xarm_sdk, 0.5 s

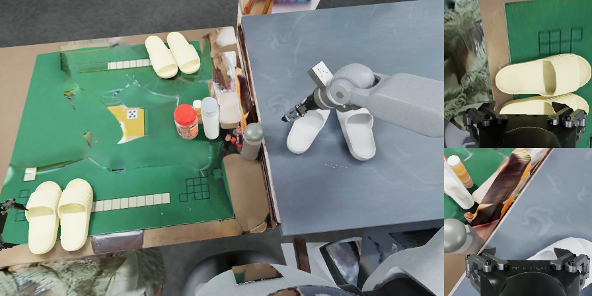R 560 -255 212, 34 18 -92, 50 -86 1, 102. L 304 652 145, -2 -13 -99, 99 -11 0, 102. Camera 105 54 1026, 40 -6 -92, -14 -99 0
right.set_servo_cartesian([560.4, -255.1, 211.8, 179.2, -22.8, 30.4])
right.set_gripper_position(850)
left.set_servo_cartesian([304.4, 651.6, 145.2, -179.9, 7.4, 83.8])
left.set_gripper_position(850)

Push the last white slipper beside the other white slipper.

right.set_servo_cartesian([569.0, -245.2, 210.6, 178.9, -22.3, 48.5])
left.set_servo_cartesian([304.3, 651.6, 145.2, -179.9, 7.5, 83.8])
